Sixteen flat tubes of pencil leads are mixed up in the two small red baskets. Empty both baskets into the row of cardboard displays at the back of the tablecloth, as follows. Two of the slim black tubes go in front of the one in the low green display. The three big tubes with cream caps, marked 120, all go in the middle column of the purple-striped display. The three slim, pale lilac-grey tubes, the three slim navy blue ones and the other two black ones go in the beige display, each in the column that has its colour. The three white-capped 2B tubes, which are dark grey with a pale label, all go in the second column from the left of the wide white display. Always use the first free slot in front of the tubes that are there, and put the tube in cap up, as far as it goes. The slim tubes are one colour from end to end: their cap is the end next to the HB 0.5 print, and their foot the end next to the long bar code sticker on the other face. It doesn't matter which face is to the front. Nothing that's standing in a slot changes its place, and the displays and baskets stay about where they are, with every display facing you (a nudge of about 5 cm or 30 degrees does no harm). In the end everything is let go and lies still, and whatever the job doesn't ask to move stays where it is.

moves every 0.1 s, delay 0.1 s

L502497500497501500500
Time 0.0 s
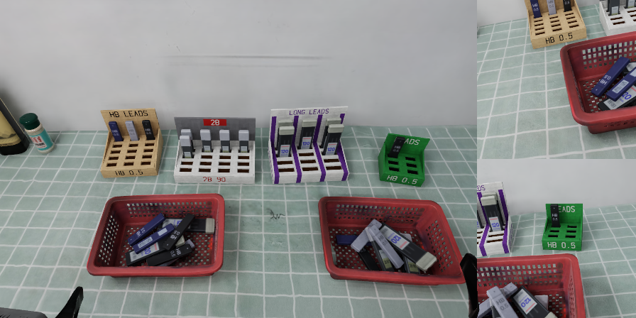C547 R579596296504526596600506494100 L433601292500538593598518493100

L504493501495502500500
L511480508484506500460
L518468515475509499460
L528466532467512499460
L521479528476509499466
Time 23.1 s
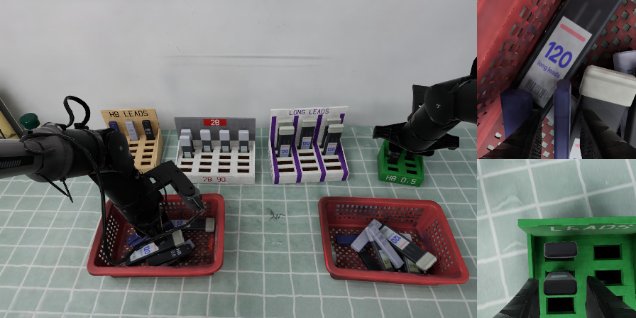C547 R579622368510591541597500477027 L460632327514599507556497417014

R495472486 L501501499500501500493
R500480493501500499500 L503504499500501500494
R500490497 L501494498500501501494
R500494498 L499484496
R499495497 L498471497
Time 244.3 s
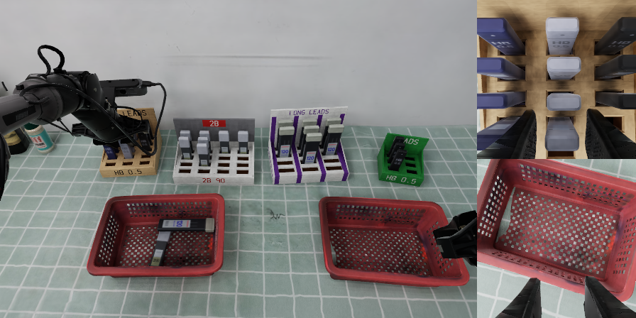C547 R563592302489589545597500523025 L434623379497591542600502504027

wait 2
L500494495
L500487490498500500500
L503475483497499499500
L507465478497498498500
L521471468495501499500
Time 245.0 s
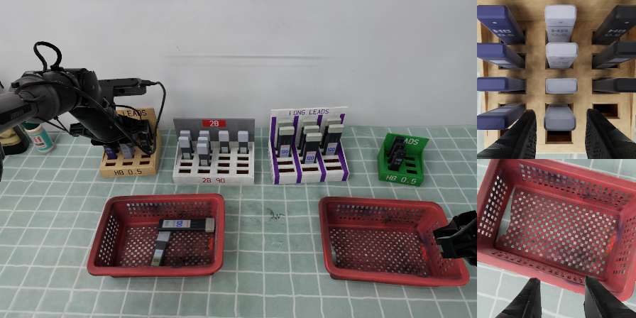C547 R563592302489589545597500523025 L434621376497592540600502505027

L533482461492505500500
L543492448486507501500
L546497438483507502500
L543496430481506503510
L538495427481505504510
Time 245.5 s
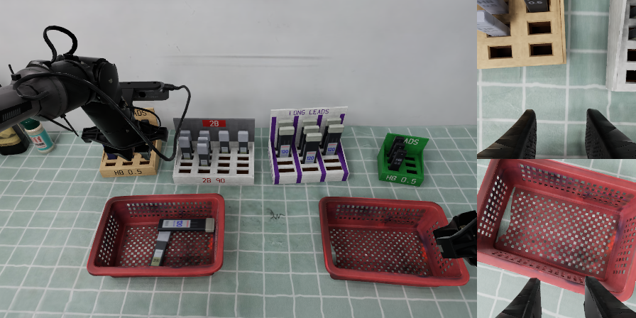C547 R563592302489589545597500523025 L450614357499597526600502497030

L531493426482505505505
L525492426483504506500
L515497440486503506500
L508502453489502506500
L501511472493501504500
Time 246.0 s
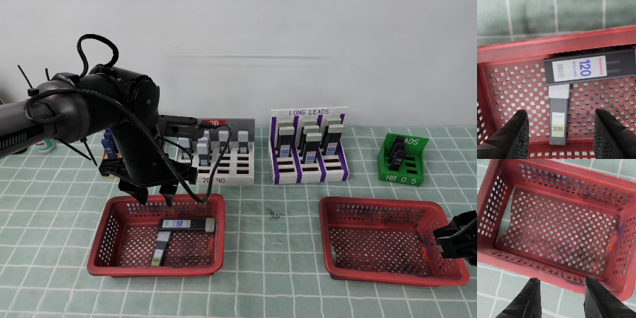C547 R563592302489589545597500523025 L463612330493600505599507489036

L498517485496500502500
L497515493
L498511498
L499507500
L499504499
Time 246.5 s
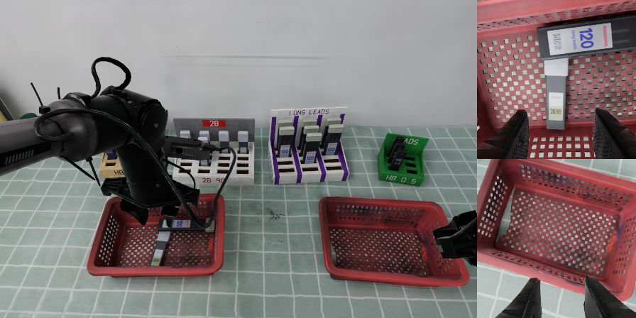C547 R563592302489589545597500523025 L463617325491600500599509488037

L499502499
L498501499
L499501499
L499501499
L499501499
L499500499
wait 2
L498501499500501496500
L496502499500502492500
L496514500500502492500
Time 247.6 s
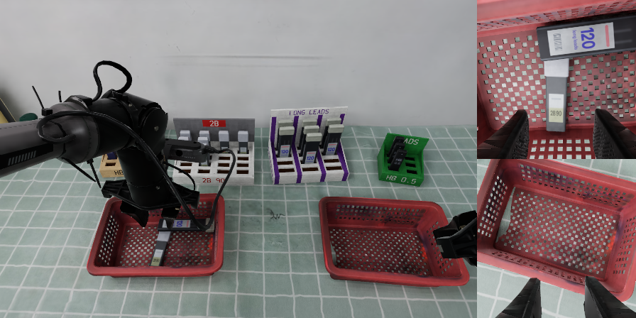C547 R563592302489589545597500523025 L463618324491600500599509488037

L498523502500502494500
L500531503501501496500
L501537502
L501532502
L501526503
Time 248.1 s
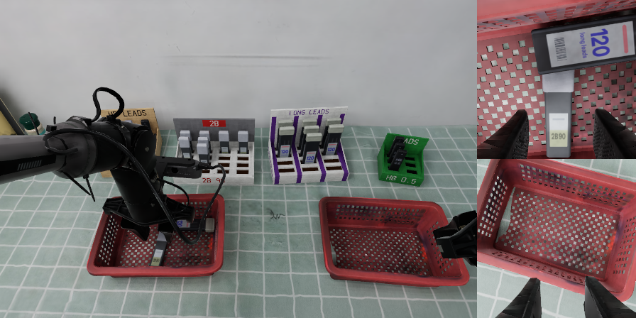C547 R563592302489589545597500523025 L461630323498600498599502487037

L501518503
L500514503
L500509502
L500506502
L499503502501500501500
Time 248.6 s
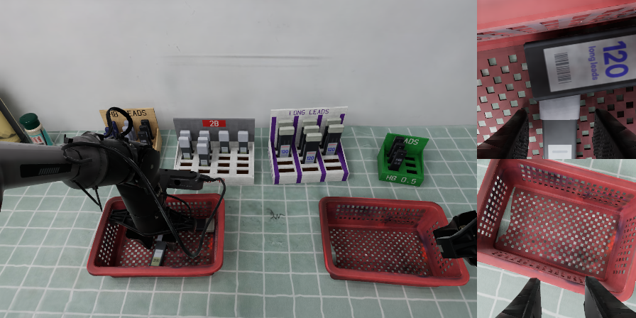C547 R563592302489589545597500523025 L461637324498600499599502486037

L498502502501499502500
L498501502501500501470
L499500502501500501470
L500500502501500500484
L500500502501500500486
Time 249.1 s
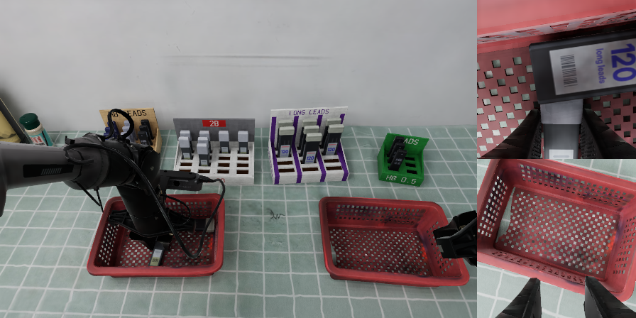C547 R563592302489589545597500523025 L460638324497600499599503487022

L500500502501500500486
L500500502501500500486
L502500501501500499490
L503499500500501498490
L503491500
L503482499
L500468499500500499490
